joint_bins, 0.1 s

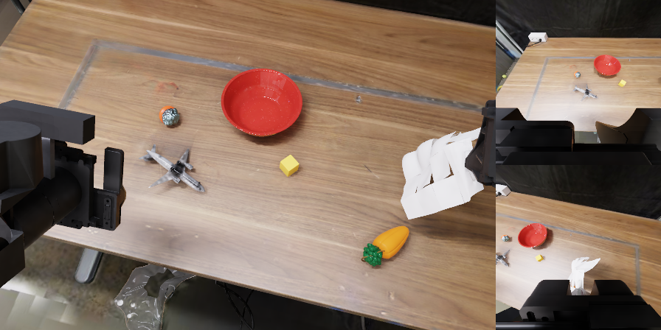R joints -2 114 124 -60 -12 -13, 482 -240 241, 64 19 -75, 27 -96 -2, 7. L joints 1 72 71 -41 0 1, 335 258 219, 74 2 -67, 2 -100 -2, 74. Camera 155 3 751, 45 10 -89, 22 -98 0

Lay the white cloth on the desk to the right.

123 131 129 131 126 125 0 128 128 128 128 128 128 255
